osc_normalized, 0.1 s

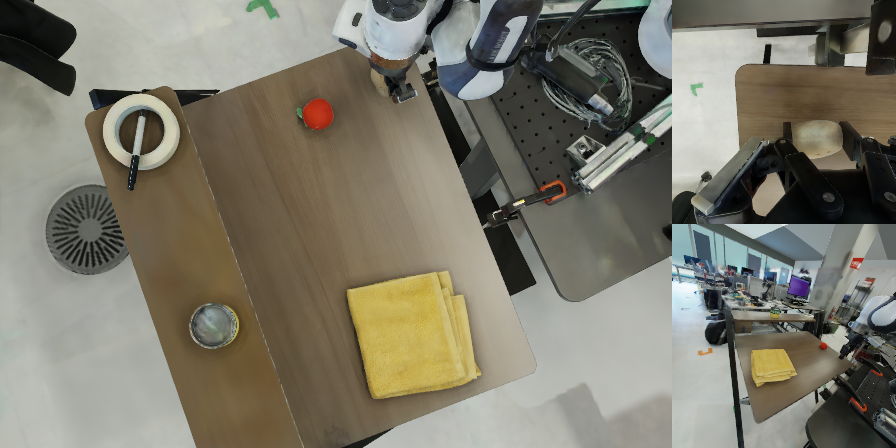R 436 -137 39, -2 1 -100, -1 100 1, 51. Camera 677 220 1402, -5 -12 -99, -93 38 0

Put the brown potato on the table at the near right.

[-0.001, 0.000, -0.006, 0.000, 0.000, 0.000, 0.59]
